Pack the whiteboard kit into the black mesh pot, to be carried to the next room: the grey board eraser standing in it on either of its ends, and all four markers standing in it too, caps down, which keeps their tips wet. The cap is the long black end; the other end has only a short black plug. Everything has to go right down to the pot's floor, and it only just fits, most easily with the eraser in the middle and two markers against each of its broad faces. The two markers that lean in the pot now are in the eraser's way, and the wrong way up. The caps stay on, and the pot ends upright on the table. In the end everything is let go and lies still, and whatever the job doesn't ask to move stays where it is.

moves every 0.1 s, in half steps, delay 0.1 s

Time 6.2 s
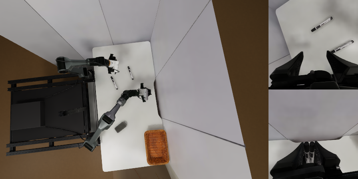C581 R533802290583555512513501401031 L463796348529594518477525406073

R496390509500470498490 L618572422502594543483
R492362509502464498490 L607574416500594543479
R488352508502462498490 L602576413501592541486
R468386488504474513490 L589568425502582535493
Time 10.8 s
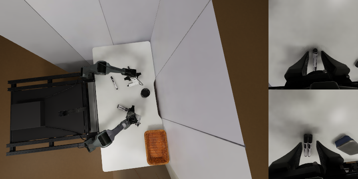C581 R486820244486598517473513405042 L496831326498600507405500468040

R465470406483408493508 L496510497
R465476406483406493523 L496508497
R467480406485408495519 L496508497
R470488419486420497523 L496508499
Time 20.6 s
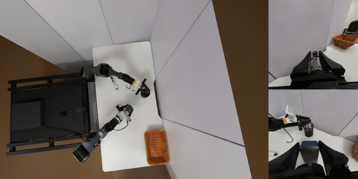C581 R488788255564547561568501427056 L534796289585507448448502415026

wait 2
L491498506
L479492512
L458488517507496505500
L439478519513494507500
L414486512531490518500
L399502508545484529500
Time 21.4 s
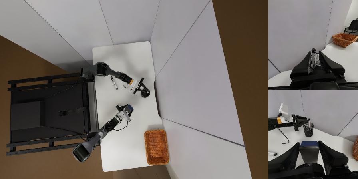C581 R488788255565547561568501427056 L528794291586512451450504414026

L384530503561488544500
L374550501570494552500
L372564509574504561500
L373570515575510565500
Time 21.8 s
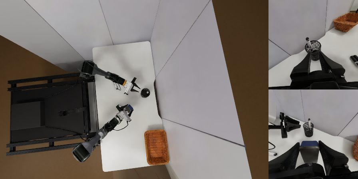C581 R488788255565547561568501427056 L510798292582545465452522415026

L374570523573514568506
L373566527573518568506
L371556527566524571508
L369548528559524574505
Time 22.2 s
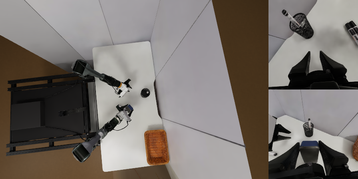C581 R488788255565547561568501427056 L490810295555582486435533432032

L369540528551526575506
L369536528547524576500
L384534523535522572500
L399530520526518566500
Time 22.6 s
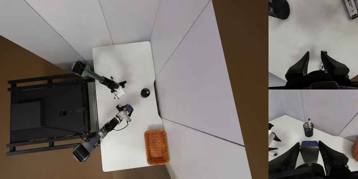C581 R488788255565547561568501427056 L470817300518598507416519449039

L426520515516514548500
L448512509510510532500
L469506504505506519500
L481504503504504511500
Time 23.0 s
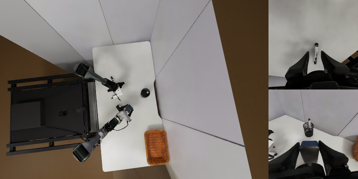C581 R488788255564547561568501427056 L459820302496599514410503456039

L487504502503504507500
L489502502503502507500
L489502502503502505500
L489502502
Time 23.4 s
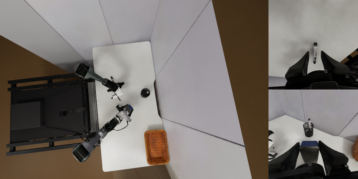C581 R488788255564547561568501427056 L459820302494599515410501456039

L491504502
L493502503
L495502503
L495502503
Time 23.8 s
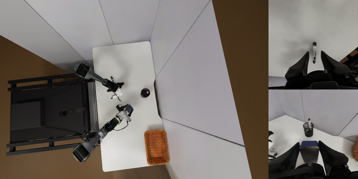C581 R488788255564547561568501427056 L458820302493599515410500457039

hold
hold
L498512502
L498524502
L500540500
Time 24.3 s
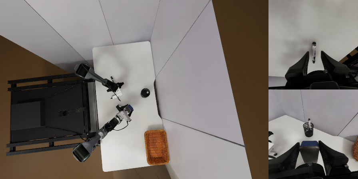C581 R488788255564547561568501427056 L457821302492598516410499457039

L504552499
L507552497
L507546497
L507532497
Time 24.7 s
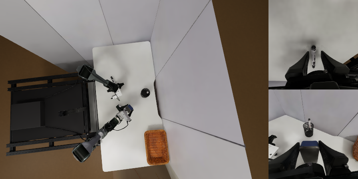C581 R488788255564547561568501427056 L456829302491598516409498458039

L506520499
L506514499
L506510499
L506508499
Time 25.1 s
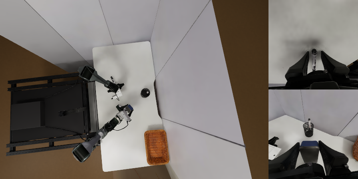C581 R488788255565547561568501427056 L457832302491598516409499458039

L504504499
L504502499
L504502501
L504502501
L504502501
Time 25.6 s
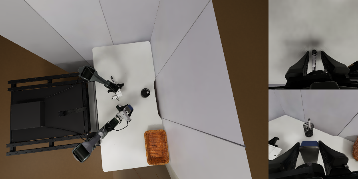C581 R488788255565547561568501427056 L457833302491598516409499458039

L504500501498500500461
L502500500500500500461
L502500500500500500476
L502500500500500500485
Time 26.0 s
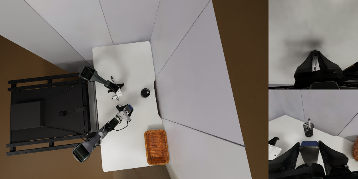C581 R488788255565547561568501427056 L457833302492598516409500458016

L502500500500500500485
L500500500500500500485
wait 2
L502482500
L502466500498500498490
L511442498492492486490
L521420494485484473490
L538412495474470452490
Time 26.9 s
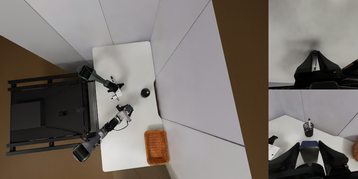C581 R488788255565547561568501427056 L458828301496599514410502457016

L548412495465458438490
L559414491452452428490
L565410490447450425490
L564406494441452426490
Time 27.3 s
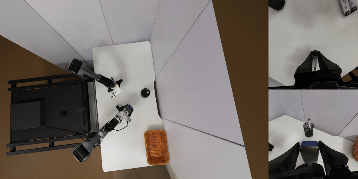C581 R488788255565547561568501427056 L466815301526597498425519437016

L564400496436454427490
L561398499436458431490
L559396501433460435490
L550404503439466444490
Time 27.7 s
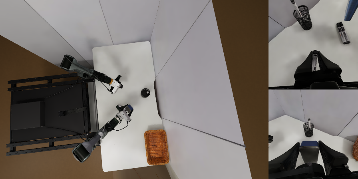C581 R488788255565547561568501427056 L476801300562576481451519415016

L544412506444472451490
L530432502460484464490
L520448502472490474490
L510464500485496483490
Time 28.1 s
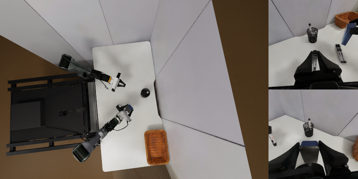C581 R488788255565547561568501427056 L482790302580554474467504406016

L506472501492498490490
L502478500495498493490
L502480500495498493490
L502482500497498493490
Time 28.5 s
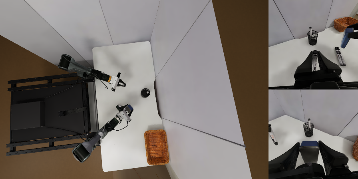C581 R488788255565547561568501427056 L483788302582550474468502405016

L502482500497498493490
L502484498
L502490498
L500494498
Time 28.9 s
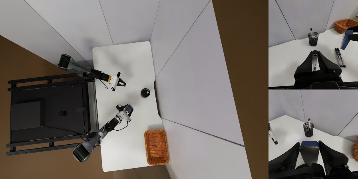C581 R488788255565547561568501427056 L483786302584548474470502405016

hold
hold
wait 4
L521492494495504493490
L541484487491506484490
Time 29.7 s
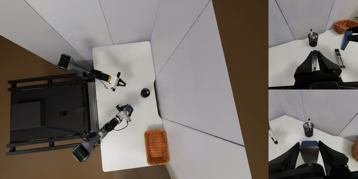C581 R488788255565547561568501427056 L483785302584547474469502405016

L580464476487514473490
L609446472484518465490
L632426468482528464490
L638418467485536469490
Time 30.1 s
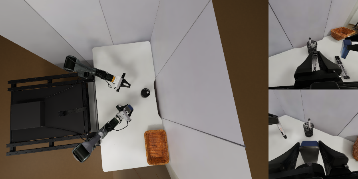C581 R488788255565547561568501427056 L496779298588532465462501407016

L636426470490538478490
L629440471494540487490
L608476477499534496490
L586504486500526500490
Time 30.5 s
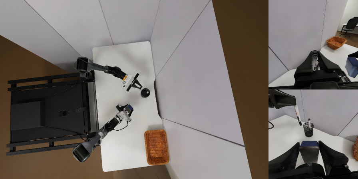C581 R488788255565547561568501427056 L518766292582517445444502417016

L554542494502516502490
L533564500501508504490
L521584506
L520592512
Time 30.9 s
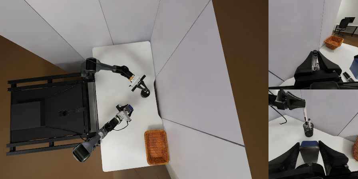C581 R488788255565547561568501427056 L526772289575518437435501424016

L521598516
L519602518
L517592519
L515576519
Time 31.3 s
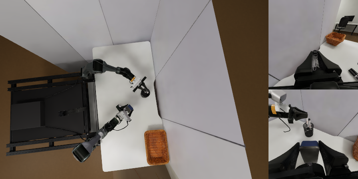C581 R488788255565547561568501427056 L529787289575518436435502424016

L511552518
L509534516
L510520514
L510514514
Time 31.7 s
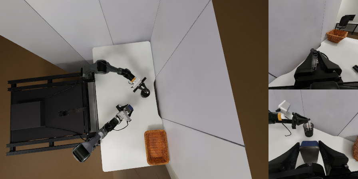C581 R488788255565547561568501427056 L529795290575519436435502424016

L508510514
L508506514
L508504514
L508504514
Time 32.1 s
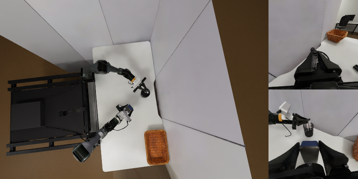C581 R488788255565547561568501427056 L529796290575519436435502424016

L508506512
L508504510
L505502507
L504500503
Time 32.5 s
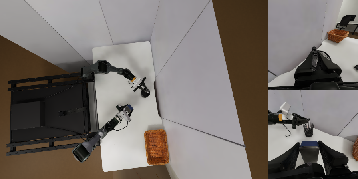C581 R488788255565547561568501427056 L530797291575519437436501424016

hold
hold
hold
hold
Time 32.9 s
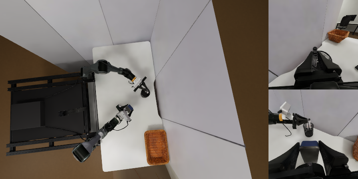C581 R488788255565547561568501427056 L530797291575518437436501423016

L500500500500498500514
L500500500500498500511
L498502500500500500508
L496502497
L496502497
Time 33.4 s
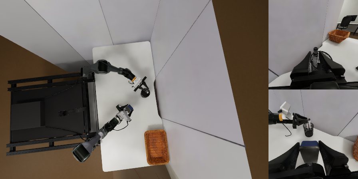C581 R488788255565547561568501427056 L531796292576518438437501423026

L496502497
L496502497
L496502497
L489496504
L482490511
L463480524502500500500
L450468538504500503500
L428466550507500507500
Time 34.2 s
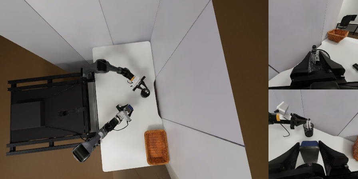C581 R488788255565547561568501427056 L527796294576520438436501423026

L408468556510498512500
L386472564511496518500
L371478570514494523500
L369484569516492523517
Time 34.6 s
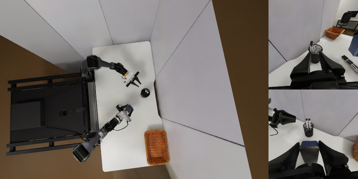C581 R488788255565547561568501427056 L511790303575527439437501423026

L369488567516492523517
L390492557515490519532
L405496549511490516524
L435500535508492512530
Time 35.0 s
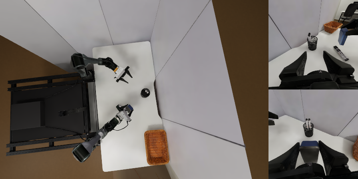C581 R488788255565547561568501427056 L491786312573539445439502421059

L456502526506494509520
L479504516503494505510
L490504510501496504500
L497504507
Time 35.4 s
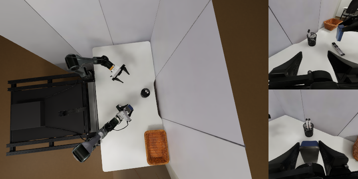C581 R488788255565547561568501427056 L484786315573543447440502420084

L499502508
L499502508
L499502508
L499502506
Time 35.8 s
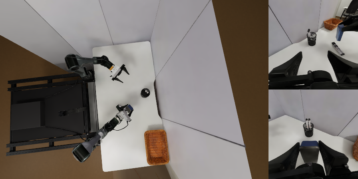C581 R488788255565547561568501427056 L484786316573544447441501420084

L499502504
hold
hold
hold
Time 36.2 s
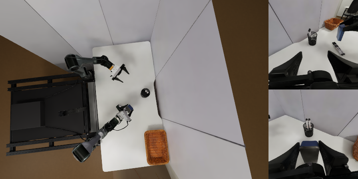C581 R488788255565547561568501427056 L484786316573544448442501419084

hold
R517492517503500496490
R535482533505500495490
R566468563510500488490
R588462584515500485490
R604456599518500481490
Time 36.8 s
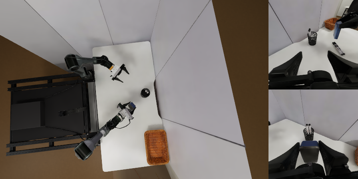C581 R496784261567541562568501427056 L484786316573544448442501419084

R610450606520500479490
R602458598520500479490
R593468591518500479490
R570494570513500484490
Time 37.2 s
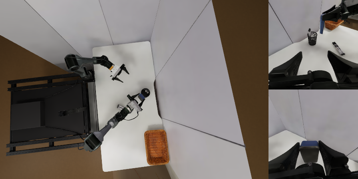C581 R514776279571525566568501426056 L484786316573544448442501419084

R551516552508498489490
R529540530505498497490
R515556517
R509572508
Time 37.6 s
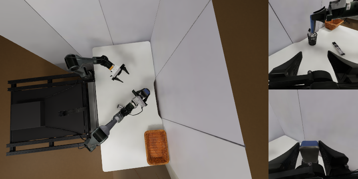C581 R522778287572517567568501427056 L484786316573544448442501419084

R507582505
R506594503
R504604503
R502598500
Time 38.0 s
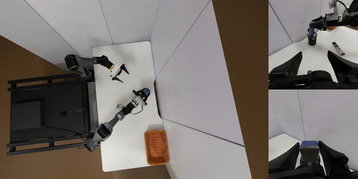C581 R524789289572516568568501427056 L484786316573544448442501419084

R500586500
R500562498
R500542498
R500526498
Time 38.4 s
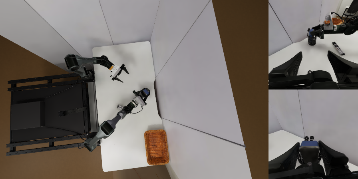C581 R523801289572517567568501427056 L484786316573544448442501419084

R500520498
R500516498
R500514498
R500512498
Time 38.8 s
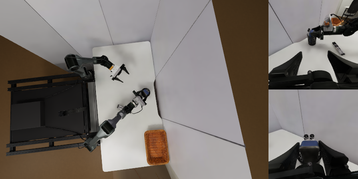C581 R523803289572516568568501427056 L484786316573544448442501419084

R500510498
R501510496
R503506496
R503504496
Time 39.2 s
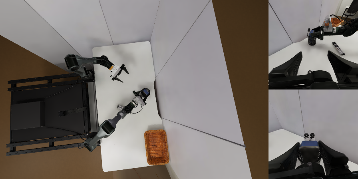C581 R523804289572517568569501427056 L484786316573544448442501419084

R503502496
hold
hold
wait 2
R500500500500500500514
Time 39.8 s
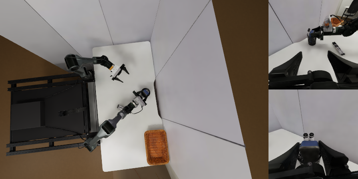C581 R524804289572517568569501427056 L484786316573544448442501419084

R500500500500500500512
R500500500500500500510
hold
hold
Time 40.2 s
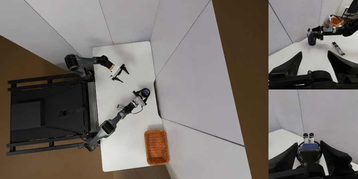C581 R524804289572517568569501427066 L484786316573544448442501419084

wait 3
R491492492
R484484487
R470476478494498499500
R460464472491496496500
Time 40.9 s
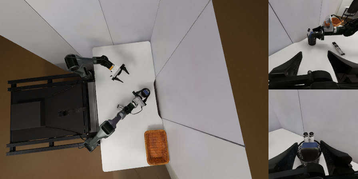C581 R522803287571518568569501427066 L484786316573544448442501419084

R444472475473488493500
R433486479455480492500
R420512481433472489500
R412532480419466489500
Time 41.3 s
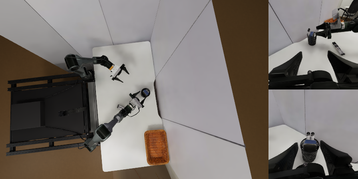C581 R515798282568525569573489432066 L484786316573544448442501419084

R406546478410460489500
R405550476406456491500
R406552470408450491500
R405552464410446493500
